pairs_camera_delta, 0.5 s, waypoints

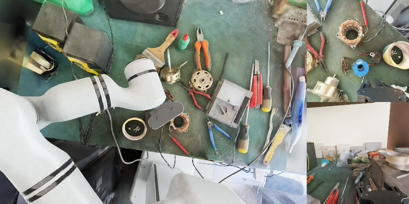R 591 23 553, 5 -95 31, 100 6 1, 64. L -29 -16 634, -3 7 100, -85 53 -7, 18. Camera 692, 2 -4 -100

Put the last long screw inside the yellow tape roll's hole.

L: position x=+8 y=-26 z=+15 rotation rx=+1.6 ry=+0.9 rz=+3.9 grip=+1
